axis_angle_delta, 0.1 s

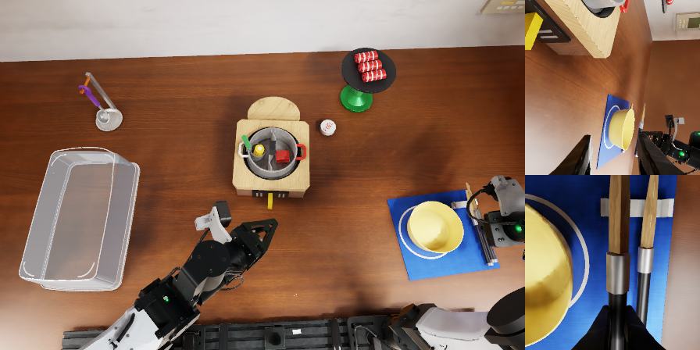R 204 -466 78, 21 2 -98, 10 -100 0, 10. L 208 8 148, 60 -70 -39, 20 -34 92, 28. Camera 67 26 796, 36 -1 -93, -4 -100 0

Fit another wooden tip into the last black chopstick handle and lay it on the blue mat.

right position: -0.7 -0.1 -2.1; rotation: 0.48 0.80 -0.36 1.4; gripper: 0.0
left position: 0.0 0.0 0.0
